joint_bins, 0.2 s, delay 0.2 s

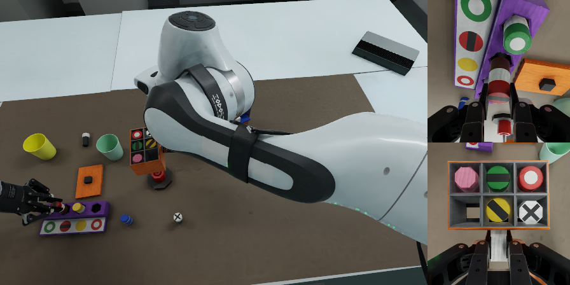R joints 37 13 5 -89 12 112 -55, 466 87 274, -4 28 -96, 100 8 -2, 19. L joints -4 -16 19 -149 -27 128 -69, 403 454 87, 7 -43 -90, 97 24 -4, 26. Camera 145 -5 810, 51 -5 -86, -10 -99 0

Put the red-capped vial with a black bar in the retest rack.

128 128 128 128 128 128 128 0 128 129 128 128 127 129 129 1
